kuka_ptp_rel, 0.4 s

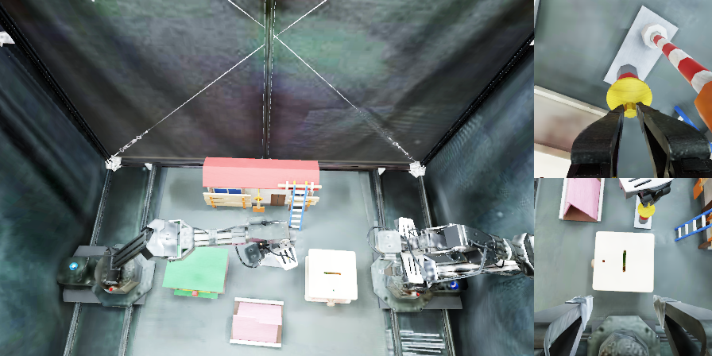R joints -1 -50 20 0 92 0, -4 -301 340, 1 45 -89, 100 0 1, 54. L joints 8 37 -33 -1 85 162, 64 -62 105, 0 0 -100, 91 41 0, 11. Camera -216 4 1238, 43 -1 -90, 2 -100 2

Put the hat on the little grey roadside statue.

L: PTP_REL {A1 0.05, A2 -0.16, A3 0.21, A4 -0.11, A5 -0.22, A6 0.08}
L: GRIP(23.5)
